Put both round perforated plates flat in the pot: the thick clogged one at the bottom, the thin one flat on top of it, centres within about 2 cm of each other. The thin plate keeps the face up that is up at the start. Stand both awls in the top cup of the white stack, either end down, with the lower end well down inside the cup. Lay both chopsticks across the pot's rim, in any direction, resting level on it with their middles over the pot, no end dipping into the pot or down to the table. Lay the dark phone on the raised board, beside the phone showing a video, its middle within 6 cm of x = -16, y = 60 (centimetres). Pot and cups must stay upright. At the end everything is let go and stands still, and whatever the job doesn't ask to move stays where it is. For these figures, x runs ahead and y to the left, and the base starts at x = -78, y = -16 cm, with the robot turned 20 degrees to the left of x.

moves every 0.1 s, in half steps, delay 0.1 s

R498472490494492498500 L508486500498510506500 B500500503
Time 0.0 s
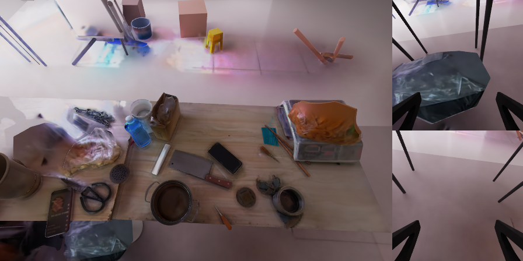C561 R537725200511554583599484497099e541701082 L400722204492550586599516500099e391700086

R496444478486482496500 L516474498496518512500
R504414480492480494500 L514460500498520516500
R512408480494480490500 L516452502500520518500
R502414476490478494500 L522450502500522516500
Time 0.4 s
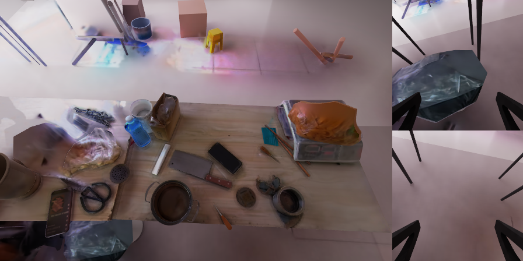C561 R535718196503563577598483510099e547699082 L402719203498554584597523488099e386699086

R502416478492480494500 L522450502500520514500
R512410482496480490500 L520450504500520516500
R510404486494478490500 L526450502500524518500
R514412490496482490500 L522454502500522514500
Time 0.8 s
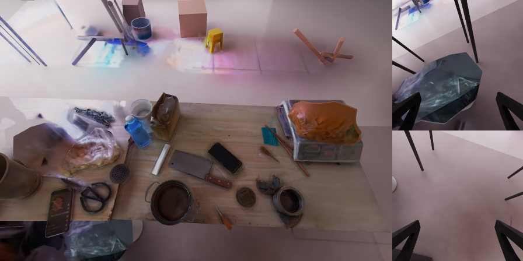C561 R534706189493573569595483527099e556695083 L406713203504557582590533473099e380696089

R516410488498478488500 L522450502500524516500
R514412476492472486500 L528446500498528520500
R526408478496472478500 L532436500498532522500
R528408482498470478500e604412529 L532434502498532520500
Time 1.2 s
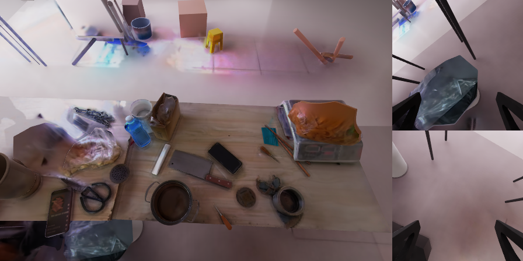C561 R536693184487579560587481545099e567687087 L410706202511561578579543456099e374692094

R524422476496468478500e610396523 L530436502498532522500
R532430474496468470500 L530440500498532522500
R522432474494468476500 L532440498498532522500
R514434476494468478500e574390518 L532440498498532522500
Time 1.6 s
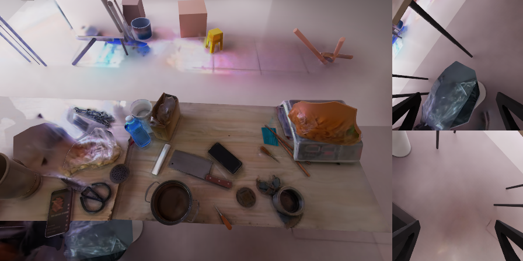C561 R541679179485584553573473563099e586669091 L416696201518567572559551438099e367685104

R524434476496468476500e580370512 L532440500498532520500
R536434470494468472500 L530442500498530522500
R524438472494468476500 L528444500496530522500
R518440476494468478500e536396508 L532446498496532522500
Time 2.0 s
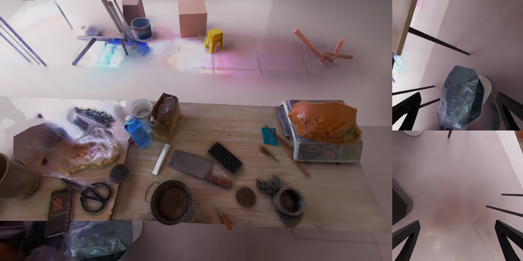C561 R545667174486588544552469579099e598649094 L422686200523573564535556425099e363676115

R526438476494470478500e538380504 L526448500498530524500
R540436472492472472500 L524452500494530522500
R524464486496486484500 L524456502494528522500
R514490500500498494500 L520454506494528524500e482404568
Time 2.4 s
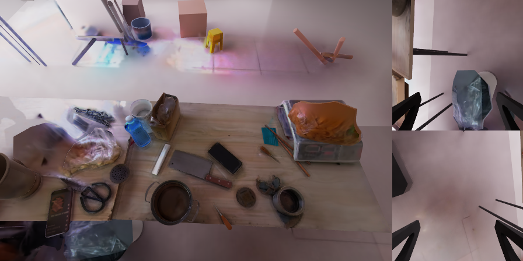C561 R547655168489592538529467590099e603631095 L428675199525579556508557418099e362665127

R506506500e506464494 L524458500492530524500e480392566
R506506498e508456494 L510456504496528528500
R520498500500504492500 L518458502494526524500
R514494502 L524462502492526524500e510394556
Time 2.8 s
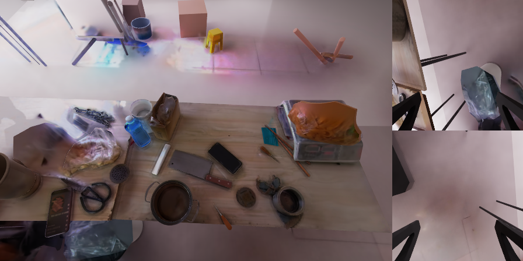C561 R547656168488593536527468591099e604625095 L433666198523585548480552417099e360647139

R502498502 L528460506494526522500e514386554
Re504462496 L520462504496522522500
Re504456496 L514476504494516516500
R512498496 L514494500494510508500
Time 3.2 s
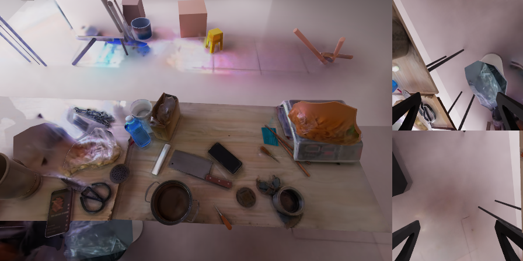C561 R548656168489592537528468590099e605623095 L437658198518589541459545421099e362628148

L516492502496508506500e508440516
R494500500 L514488500496510506500e506430514
R496502500 L502480508502506512500
R498498500e502472500 L500486506498504508500
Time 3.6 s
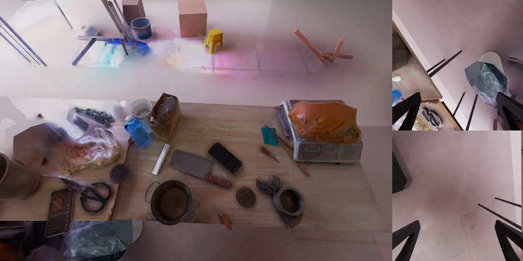C561 R549655168490593537528467590099e605619094 L440655197517591538450541424099e365618151

Re502468498 L506496498494508508500e512450508
R508496498 L512488502498508506500e514440510
L508480506502506508500
R496504498 L508494502
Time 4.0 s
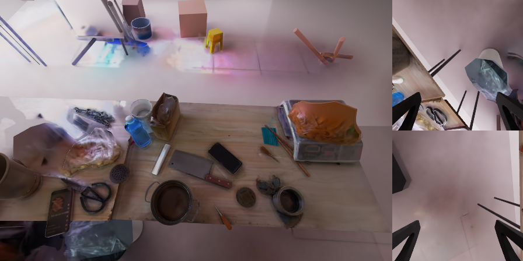C561 R549655169490592537529467590099e605616094 L440653197515592536445538426099e366610152

R496502498 L508506500
R496502498 L508504498
L508504500
R500496500 L508504498
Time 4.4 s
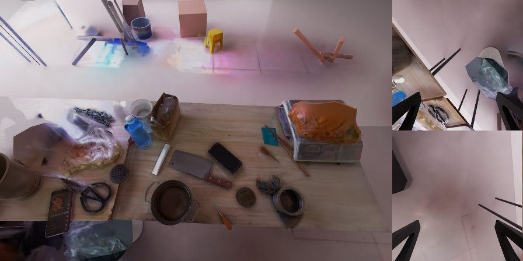C561 R549656168490593536528468590099e605616094 L440652198514592536444537426099e367608152

L506502500
hold
hold
B504498499
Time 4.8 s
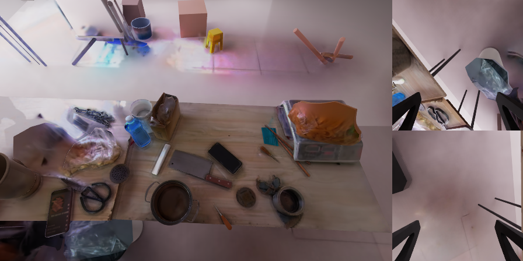C561 R549655168490592537528467590099e605616094 L441653198514593535444537426099e367608153

B509496498
B513494497
B517492497
B518491497
B519490497
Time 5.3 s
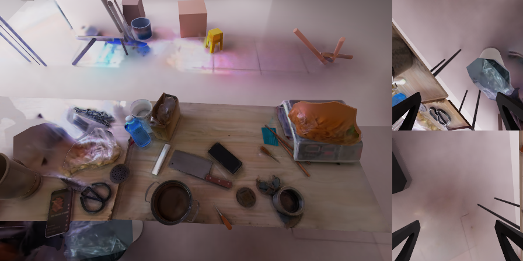C561 R550655171490592537528467590099e606616096 L442653200514593535443537426099e369608156

B519490497
B519490496
B519490497
B519490497
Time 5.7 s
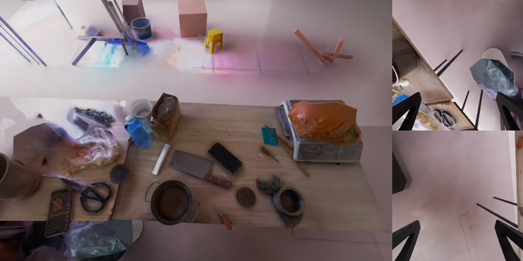C561 R553655174490592537529467590099e609616099 L446653205515593535443537427099e372608161

B518491496
B518491496
B518491497
B519490497
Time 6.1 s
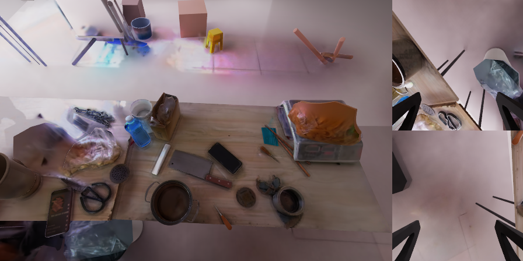C561 R556655178491592537530467590099e612616103 L449653209515593535442537427099e375608166

B519490497
B519490497
B519490497
B519491497
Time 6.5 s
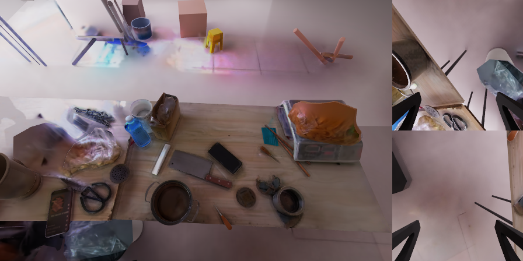C561 R559655182491592537530467590099e614616106 L452653214515593535442537427099e378608171

B519491497
B519491497
B518491496
B518490496
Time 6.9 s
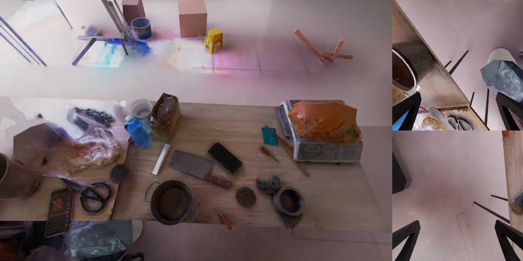C561 R562655186491592537531467589099e617616110 L455653218515593534441537428099e380608176

B518490497
B519490497
B519490497
B519491497
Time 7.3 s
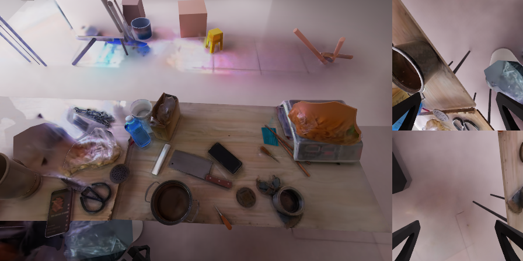C561 R565655190491592537531467589099e619616113 L459653223516593534441537428099e384608181

B519491497
B519491496
B519490496
B519490496
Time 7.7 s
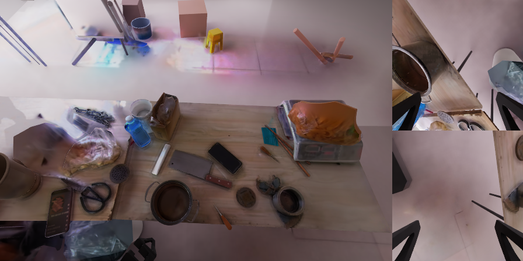C561 R568655193491592537532467589099e622616117 L462653227516593534440537429099e387608186

B519490497
B518490497
B518491497
B518491497
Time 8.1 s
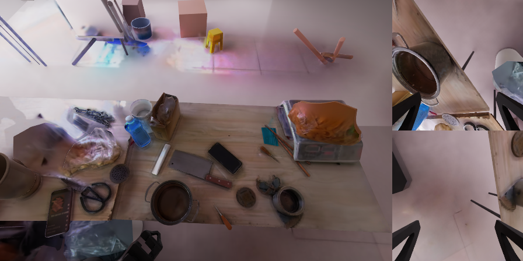C561 R572655197492592537533467589099e625616120 L466653232516593534440537429099e390608191

B519491497
B519491497
B519490497
B519490496
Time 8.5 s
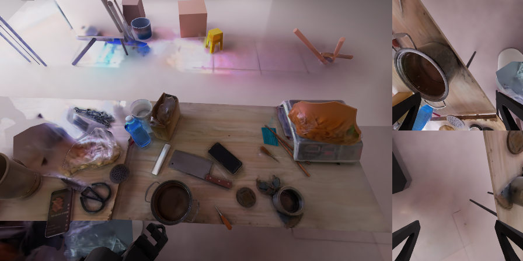C561 R575655201492592537533467588099e627616123 L469653236516593534439537429099e393608196

B519490496
B519490497
B519491497
B518491497
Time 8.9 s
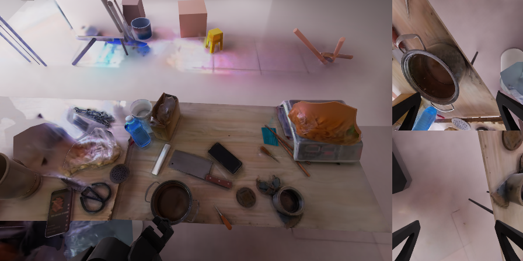C561 R578655205492592537534467588099e630616127 L473653241517593534439537430099e396608201

B518491497
B518491497
B519491497
B519490497
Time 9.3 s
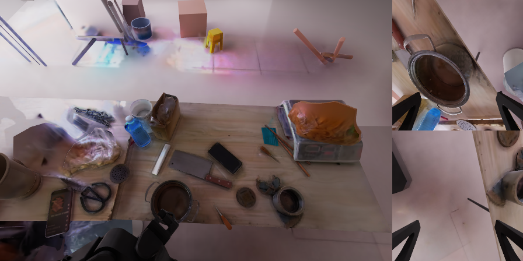C561 R581655208492592537534467588099e633616130 L476653245517593534439537430099e399608205

B519490496
B519490496
B519490497
B519491497
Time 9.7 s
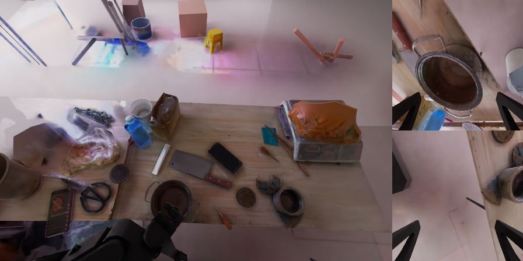C561 R585655212493592537535467588099e635616133 L480653249517593534438537431099e403608210

B519491497
B519491497
B518491497
B518490497
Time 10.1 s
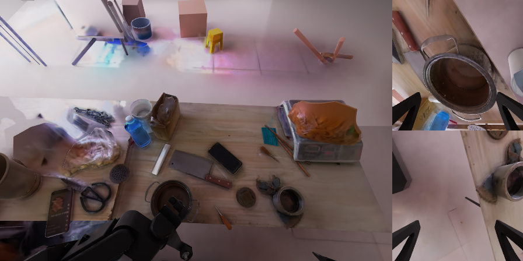C561 R588655216493592538535467588099e638616137 L483653254517593534438537431099e406608215

B518490496
B519490496
B519491497
B519491497
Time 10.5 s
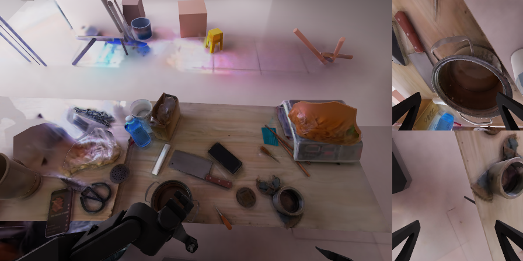C561 R591655219493592538536467587099e641616140 L487653258517593533437537431099e409608220

B519491497
B519491497
B519490497
B519490496
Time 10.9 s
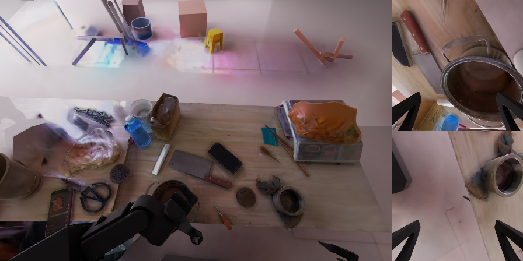C561 R594655223493592538537467587099e644616143 L490653262518593533437537432099e412608225

B519490496
B519490497
B518491497
B518491497
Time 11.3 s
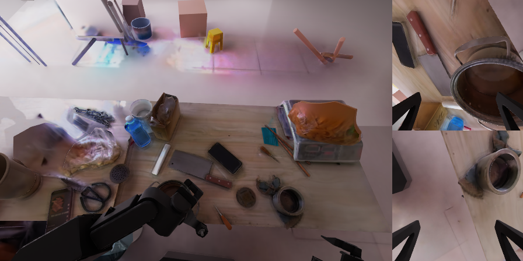C561 R598655226494592538537467587099e647616146 L494653267518593533436537432099e416608230

B518491497
B519491497
B519491497
B519490496
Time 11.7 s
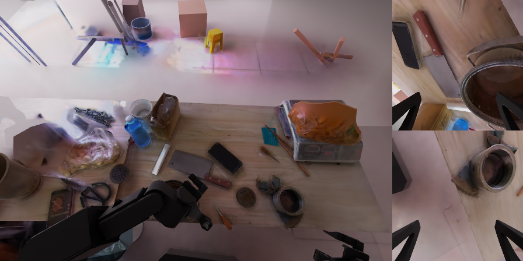C561 R601655230494592538538467587099e649616149 L497653271518593533436537433099e419608234

B519490496
B519490497
B519491497
B519491497
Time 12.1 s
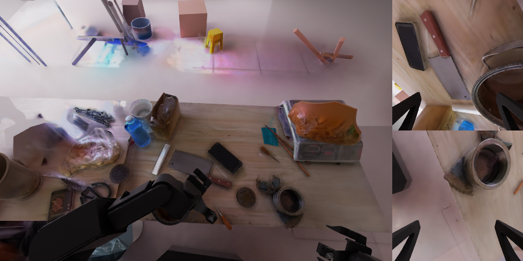C561 R605655233494592538538467586099e652616153 L501653275518593533435537433099e423608239

B519491497
B518491496
B518490496
B518490497
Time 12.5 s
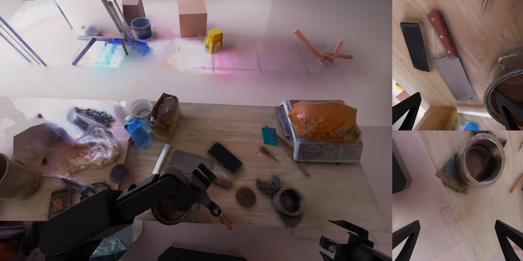C561 R608655237495592538539467586099e655616156 L505653279519593533435537434099e426608244

B519490497
B519491497
B519491497
B519491497
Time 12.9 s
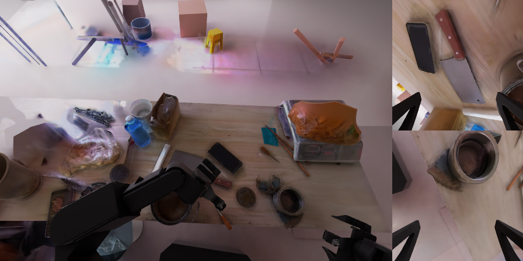C561 R612655240495592538540467586099e658616159 L509653283519593533434537434099e430608248

B519491497
B519490496
B519490496
B519490497
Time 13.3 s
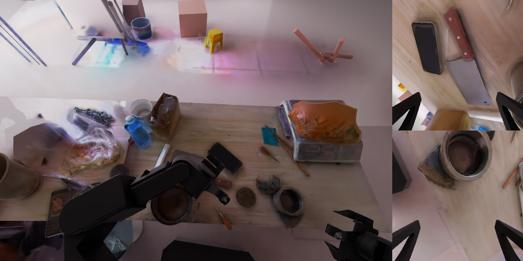C561 R615655244495592538540467585099e661616162 L512653287519593533434537434099e433608253

B519491497
B519491497
B519491497
B518491497
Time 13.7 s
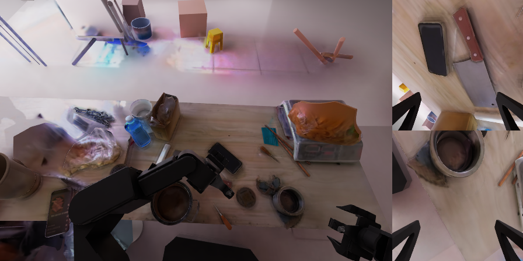C561 R618655247495592538541467585099e664616165 L516653292519593532434537435099e437608258

B518491496
B518490496
B519490497
B519490497
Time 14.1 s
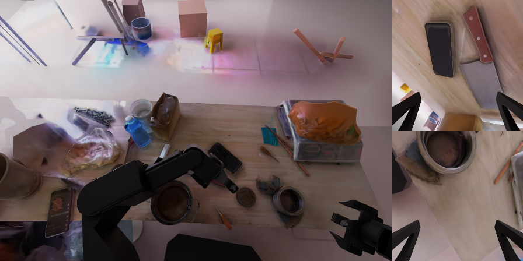C561 R622655250496592538541467585099e667616168 L520653296519593532433537435099e440608262

B519491497
B519491497
B519491497
B514493497
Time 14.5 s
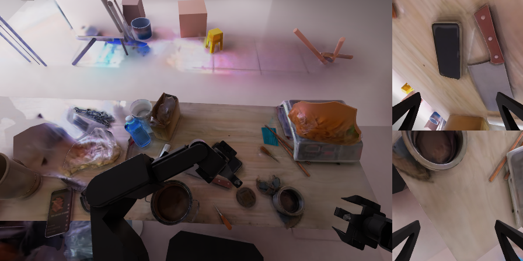C561 R626655254496592538542467585099e670616171 L524653300520593532433537436099e444608267

B510495498
B506497499
hold
hold
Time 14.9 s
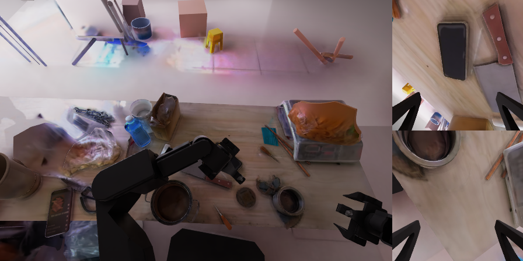C561 R628655256496592538542467584099e672616173 L526653302520593532432537436099e447608270

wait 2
L508526511493496505500
L516550524486494511500
L523568531480492514500
L525572530480490514500e571500523
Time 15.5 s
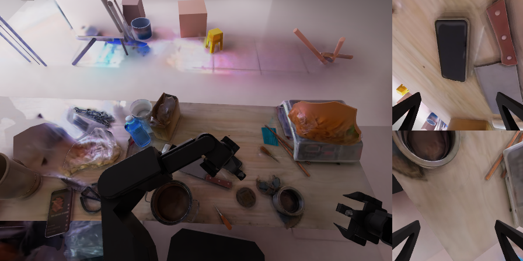C561 R628655256496592538542467585099e672616173 L527657305515595528433531433099e451608272

L517568528482490513500e566496517
L507554531488492514500
L511532531491492510500
L508520521495494505500
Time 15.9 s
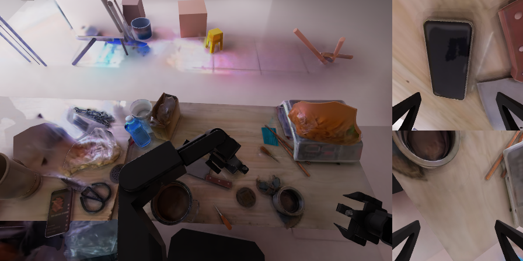C561 R628655256496592538542467584099e672616173 L531670310507598517434517427099e462609275

L506520513495496505500
L506522509495498505500
L508526509495498505500
L509526505495498505500e529494503
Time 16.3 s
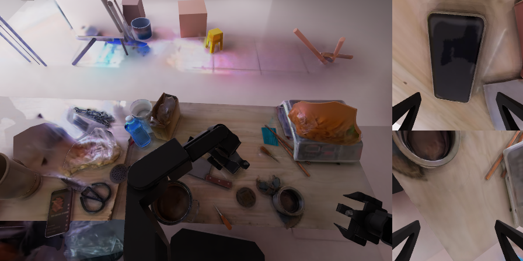C561 R628655256496592538542467584099e672616173 L532672312504599513436513425099e467610276

L505524505495498505500e527490504
L500516512499498508500
L507502515
L506504513499498504500
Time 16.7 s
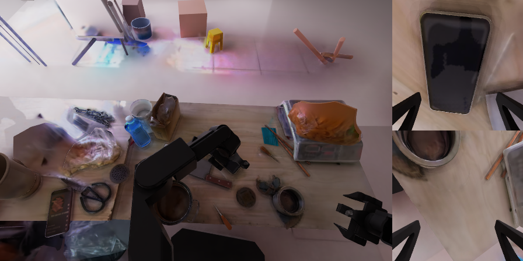C561 R628655256496592538542467584099e672616173 L533677313501600509436508423099e472610277

L505502507
L505500505
L504498499
L504496499
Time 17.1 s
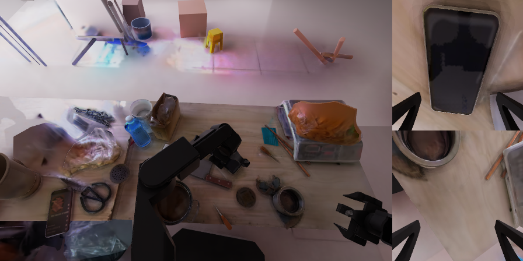C561 R628655256496592538542467584099e672616173 L533678314499600509437506423099e474610277

L504496499
L504496499
L504496501
L504496501
L502496502
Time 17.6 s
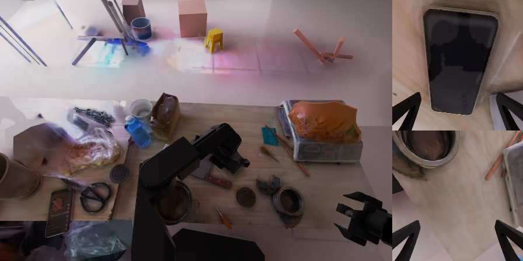C561 R628655256496592538542467584099e672616173 L533678314499600508437506423099e474610277

hold
hold
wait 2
L499502506498506502500
L500506510495514505500
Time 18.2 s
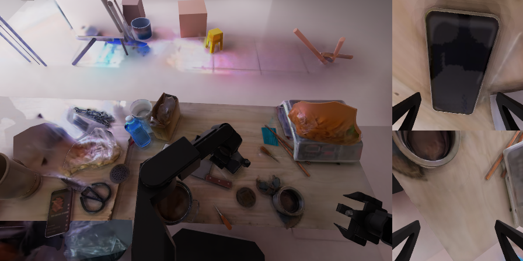C561 R628655256496592538542467584099e672616173 L533678314498600509436505424099e475610277

L508506511494512503500
L515512504494506501500e529506501
L508524499494504501500e522506500
L498518500497504505500
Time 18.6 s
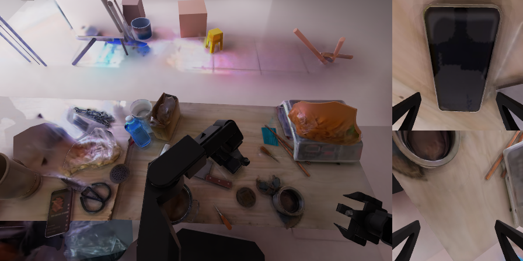C561 R628655256496592538542467584099e672616173 L534678317496600507430502429099e480610277

L502516498
L504518497
L507522491e506490499
L503526491e508484499
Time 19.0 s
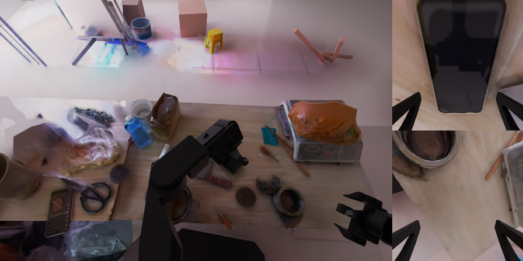C561 R628655256496592538542467584099e672616173 L534681317496600505430501429099e482611277

L492518499503504506500
L503508495
L507512493
L505518491e512486500
